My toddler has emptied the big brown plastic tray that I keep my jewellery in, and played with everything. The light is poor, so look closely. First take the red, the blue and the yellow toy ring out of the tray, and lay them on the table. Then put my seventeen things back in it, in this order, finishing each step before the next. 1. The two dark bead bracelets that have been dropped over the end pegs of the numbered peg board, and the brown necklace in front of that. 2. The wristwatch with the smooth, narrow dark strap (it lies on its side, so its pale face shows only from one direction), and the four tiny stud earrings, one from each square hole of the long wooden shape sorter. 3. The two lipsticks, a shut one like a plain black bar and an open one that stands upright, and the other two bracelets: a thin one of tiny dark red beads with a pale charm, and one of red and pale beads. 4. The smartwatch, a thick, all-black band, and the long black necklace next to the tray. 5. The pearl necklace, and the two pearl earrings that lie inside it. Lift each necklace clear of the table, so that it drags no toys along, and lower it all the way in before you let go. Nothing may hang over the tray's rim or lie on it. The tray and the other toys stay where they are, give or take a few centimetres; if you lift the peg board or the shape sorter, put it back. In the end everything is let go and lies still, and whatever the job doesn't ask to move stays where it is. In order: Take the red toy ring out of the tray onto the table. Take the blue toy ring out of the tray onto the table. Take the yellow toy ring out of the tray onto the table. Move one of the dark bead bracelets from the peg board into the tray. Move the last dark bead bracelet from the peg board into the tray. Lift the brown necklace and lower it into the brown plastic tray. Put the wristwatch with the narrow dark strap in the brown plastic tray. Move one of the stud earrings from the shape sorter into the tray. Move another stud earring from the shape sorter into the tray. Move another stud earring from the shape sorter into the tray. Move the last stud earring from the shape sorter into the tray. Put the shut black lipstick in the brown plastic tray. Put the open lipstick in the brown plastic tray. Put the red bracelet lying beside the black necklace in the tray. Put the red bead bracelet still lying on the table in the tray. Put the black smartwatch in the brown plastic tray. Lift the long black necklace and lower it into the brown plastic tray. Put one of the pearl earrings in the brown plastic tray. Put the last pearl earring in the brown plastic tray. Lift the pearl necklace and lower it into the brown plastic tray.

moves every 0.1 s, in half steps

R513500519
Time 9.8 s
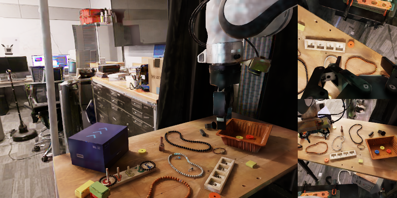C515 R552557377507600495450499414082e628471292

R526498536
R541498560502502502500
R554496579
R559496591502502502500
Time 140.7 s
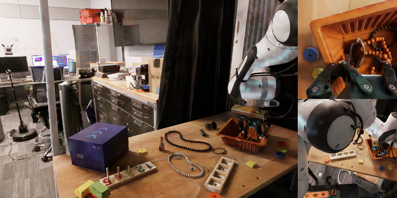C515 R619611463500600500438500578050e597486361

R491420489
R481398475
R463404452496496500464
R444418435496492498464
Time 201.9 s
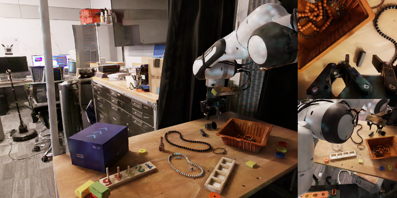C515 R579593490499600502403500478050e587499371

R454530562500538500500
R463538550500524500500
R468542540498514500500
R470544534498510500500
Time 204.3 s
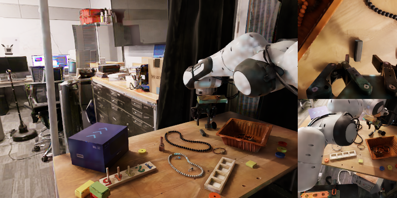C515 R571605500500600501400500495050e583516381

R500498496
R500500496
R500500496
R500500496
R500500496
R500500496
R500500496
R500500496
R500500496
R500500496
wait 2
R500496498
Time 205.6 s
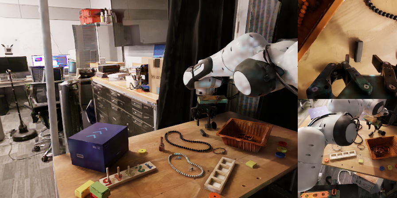C515 R571606499500600501400500494050e583516381

R498496498
R498496498
hold
hold
hold
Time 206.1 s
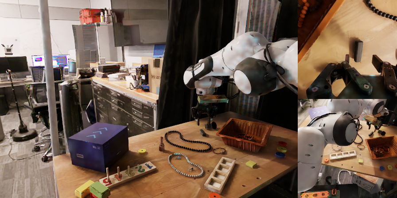C515 R571605499500600501400500494050e583516380

hold
hold
hold
hold
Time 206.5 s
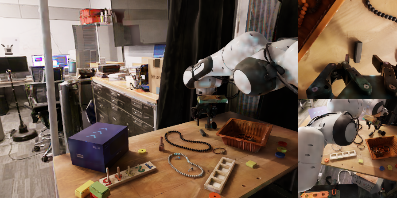C515 R571605499500600500400500494050e583516380

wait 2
R502516504500502500500
R502532504
R500530506
R498538508502504500500
R497540512
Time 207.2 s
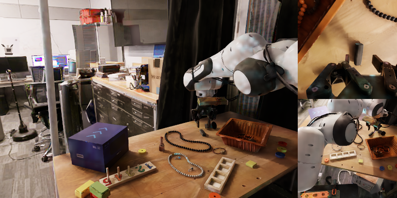C515 R571608498500600500400500495050e583516380

R497534512
R497532512
R497530512
R497524512
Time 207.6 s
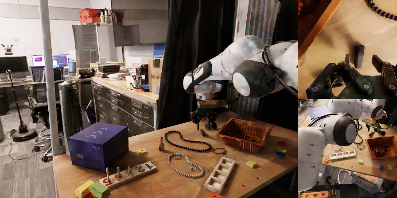C515 R571611498500600500400500495050e583517381

R499524512
R499526512
R499526512
R497526512
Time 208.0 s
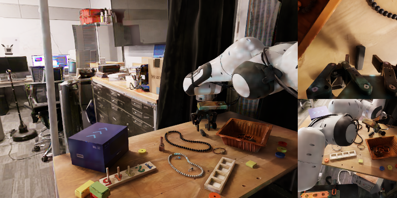C515 R571613498500600500400500495050e583518381

R497524512
R497522512
R499520512
R499518512
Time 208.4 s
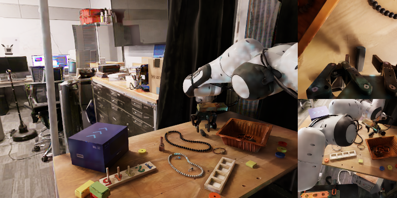C515 R571615498501600500400501495050e582519381

R499514512
R499514512
R499512512
R499512510
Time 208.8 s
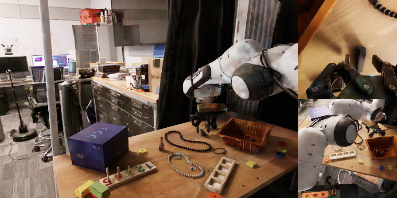C515 R571616498500600501400501495050e582519382

R499508510500504502460
R499502510500502502460
R500498508500502502460
R500496506500500500462
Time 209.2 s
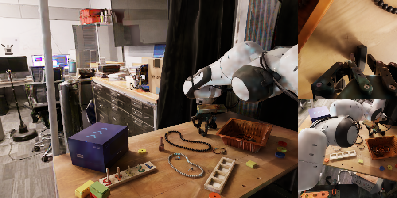C515 R571617500500600501400500496024e583521382

R498498500498500500471
R498498498498500500480
R498500494498500500481
R500498494498500500481
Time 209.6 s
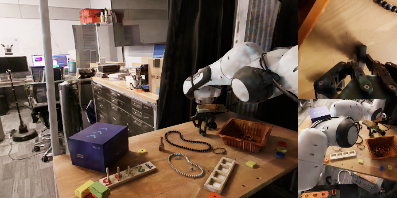C515 R571617500500600501400500497019e583521383

R500498494
R500500494
R502500496
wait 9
R502474498
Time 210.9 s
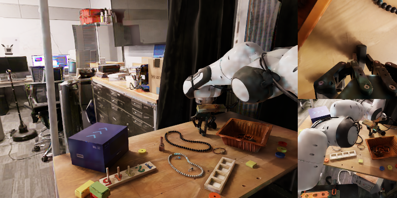C515 R571617500500600501400500497019e583521382

R502448498
R506412498502500500490
R508382500
R528382498504504498490
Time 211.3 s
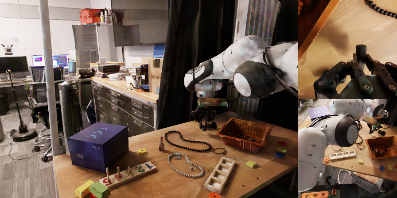C515 R572607499498600500400498497019e584517381

R548394493504508498490
R573430486502516496490
R589460479500520496490
R598484473500522496490
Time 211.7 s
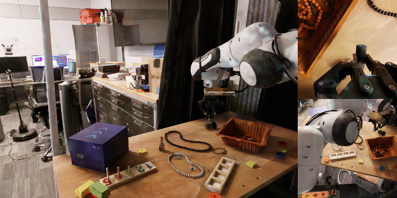C515 R581596499498600501400498505019e587510379

R598494471500522496490
R596496473500522496490
R593494477502522496490
R593494481504522498490
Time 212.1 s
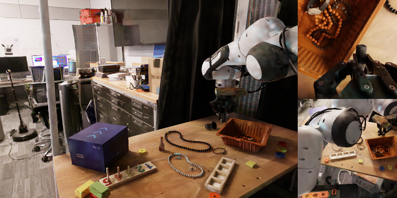C515 R597596495499600498401499516019e591506378

R593494483504522498490
R589506483504524498490
R581518487504524498490
R552518493506518498490
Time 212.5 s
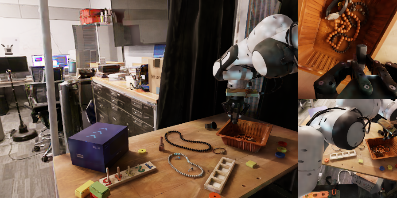C515 R611598492500600497404501528019e595504377

R530530498506510498490
R516534503508504498490
R510538505508502500490
R508534508508502500490
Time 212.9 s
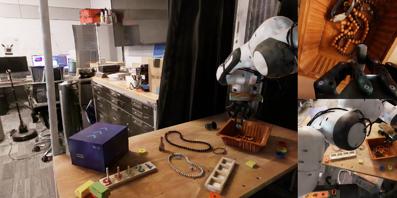C515 R615603490500600497405501531019e595504377

R503532510506500500490
R501530514508498498490
R499526518508498498490
R499524518508498498490
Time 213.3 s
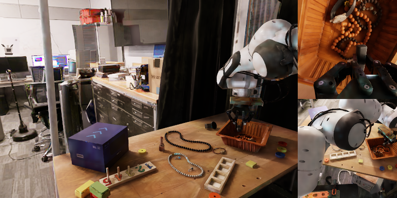C515 R615608489500600496405501532019e595505378

R499516518508498500490
R499516518508496500490
R499516518508496500490
R499518518508496500490
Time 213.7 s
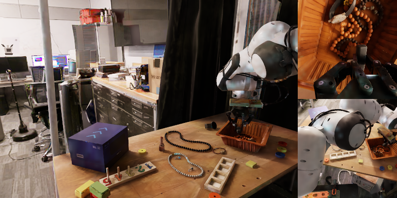C515 R615610489500600497405501532019e595506378

R501514518508496498490
R501510518508496498490
R501506518508496498517
R501502518508496500517
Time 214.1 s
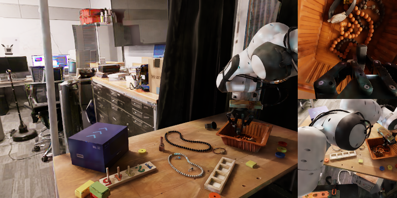C515 R615611489500600497405501532023e595506379

R499502518508496500517
R499502514506496500509
R500502508
R500502504
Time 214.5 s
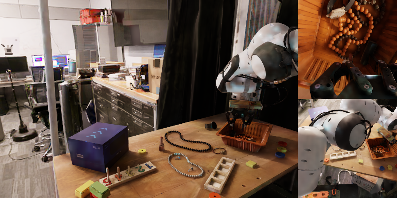C515 R615611491500600500405500531036e595506379

hold
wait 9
R500474500
R500450500
R492416498
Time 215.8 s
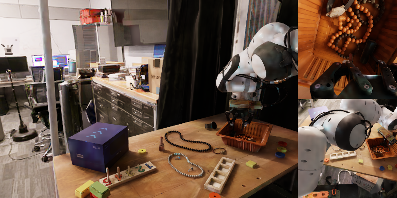C515 R615609492499600501405499530036e595506378

R486390491
R467390478498490500520
R450402467500480498520
R428434456502472498518
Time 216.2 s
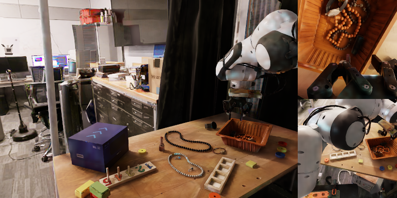C515 R610595493497600504403496525051e595500374

R417464443504466498509
R411484439506464498500
R413494437508464498500
R413494437508464498500
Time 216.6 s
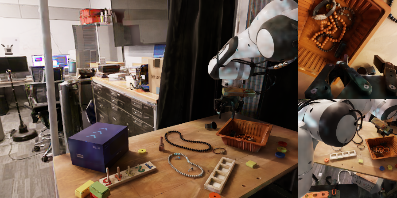C515 R595593488495600507400495508056e592493368

R415492437508462498500
R417488439508462498500
R419488441508462500500
R419488443510464501500
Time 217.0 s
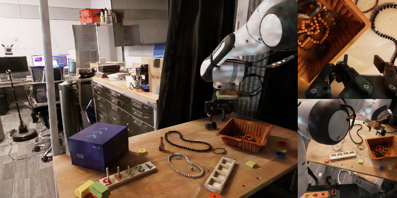C515 R581593482492599510401493489056e590488362

R421488443510464501500
R421488443510464499500
R421488445510464499500
R421488445510464499500
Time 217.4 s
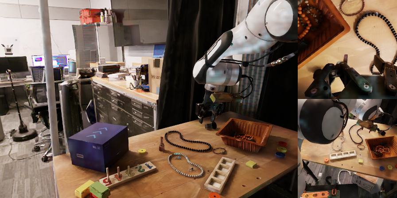C515 R567593476488598513405492471056e589485357

R421490447510464499500
R423490450510464499500
R423490450512464501500
R423490452512462501500
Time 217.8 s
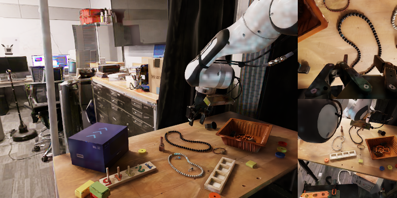C515 R553593471484597516412493454056e587483354

R423490452512464501500
R421490451510464501500
R418490453510464501500
R418490455510464503500
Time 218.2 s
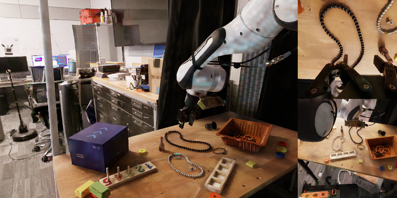C515 R539593465480596517422495437056e586481351

R418492455512464503500
R418494457512464503500
R422496458510466503500
R446496467508474502500
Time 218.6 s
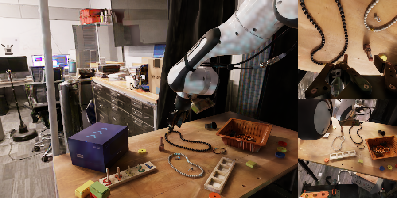C515 R526593460475595518435497424056e584481350

R457504474506478502500
R467510478506482502500
R471516482506482500500
R473518484506486500500
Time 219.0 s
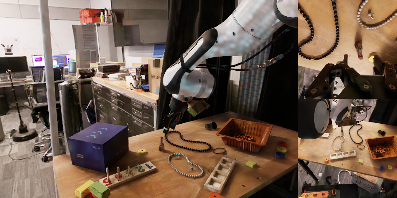C515 R520594456472594518443499418056e583481350

R482516491504490500500
R488518495
R494520500
R498520500
